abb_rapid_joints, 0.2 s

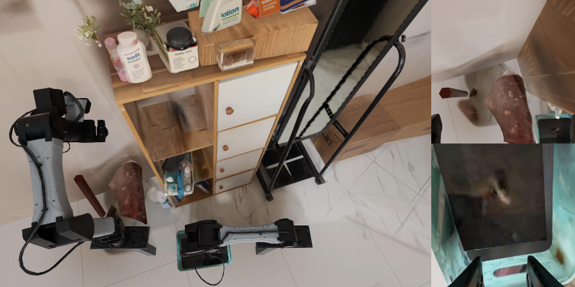R joints 93 175 67 23 4 3, -4 -19 205, 7 10 -99, 100 -1 7, 35. L joints 13 77 99 -83 5 10, 280 359 864, 48 2 -88, 3 -100 0, 98. Camera -138 -42 1548, 48 -1 -88, -1 -100 1
T_ROB_R: MoveAbsJ [93.2,175.0,67.4,23.4,4.2,3.3], vmax, fine, tool0;
T_ROB_R: g_MoveTo 34.8;
T_ROB_L: MoveAbsJ [13.1,77.3,98.5,-82.9,5.4,10.2], vmax, fine, tool0;
T_ROB_L: g_MoveTo 98.2;

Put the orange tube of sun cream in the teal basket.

T_ROB_R: MoveAbsJ [93.5,179.6,71.5,22.2,-1.2,-3.0], vmax, fine, tool0;
T_ROB_R: g_MoveTo 29.5;
